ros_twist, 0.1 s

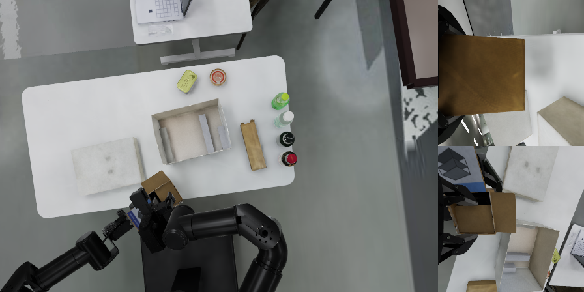R 365 -29 252, 43 -4 -90, 29 -94 18, 53. L 369 0 145, 48 -76 -43, 88 38 30, 104. Camera 470 -233 1366, 6 -2 -100, -11 -99 1

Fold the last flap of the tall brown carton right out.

right_twist: {linear: {x: -0.048, y: -0.006, z: -0.057}, angular: {x: -0.02, y: 0.03, z: 0.02}}
right_gripper: {position: 0.053}
left_twist: {linear: {x: 0.000, y: 0.000, z: 0.000}, angular: {x: 0.00, y: 0.00, z: 0.00}}
left_gripper: {position: 0.063}
